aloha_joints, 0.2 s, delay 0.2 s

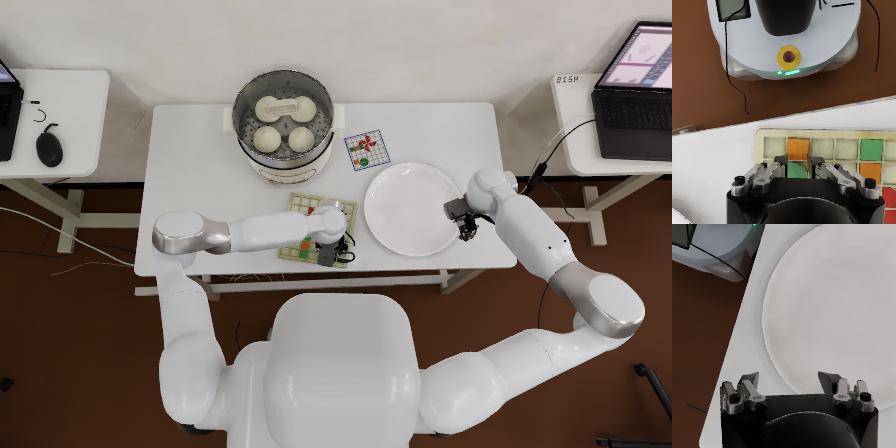R joints 15 25 -67 90 -4 -7 -69, 448 -368 130, 0 0 -100, 94 35 0, 70. L joints -6 -71 72 -88 32 -23 68, 383 -12 22, 0 0 -100, 13 99 0, 24. Camera 49 -21 1396, 30 0 -95, 2 -100 1
[-0.098, -1.237, 1.264, -1.535, 0.563, -0.400, 1.183, 0.26, 0.266, 0.430, -1.168, 1.569, -0.064, -0.123, -1.206, 0.78]

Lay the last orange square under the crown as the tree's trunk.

[-0.097, -1.237, 1.266, -1.529, 0.568, -0.399, 1.177, 0.22, 0.266, 0.430, -1.168, 1.569, -0.064, -0.123, -1.206, 0.78]
